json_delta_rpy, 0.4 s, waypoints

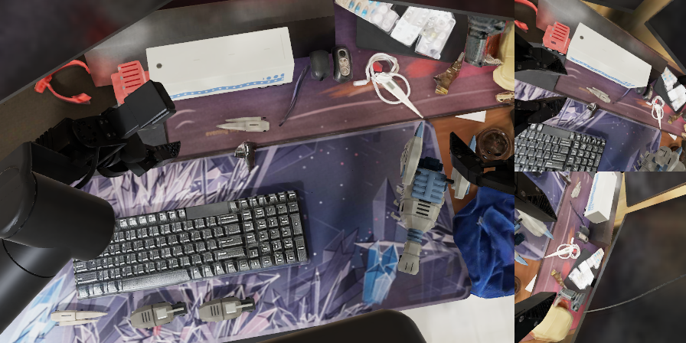R 373 -327 201, 78 24 -58, 29 -96 -1, 108. L 433 135 145, 25 -43 -87, -93 -36 -9, 40. Camera 167 36 1088, 19 -3 -98, -17 -99 0

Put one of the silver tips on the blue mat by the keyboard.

{"left": {"position": {"x": 27.6, "y": -91.7, "z": -38.7}, "rotation": {"roll": 12.7, "pitch": 2.4, "yaw": -23.1}, "grip": 0.36}}
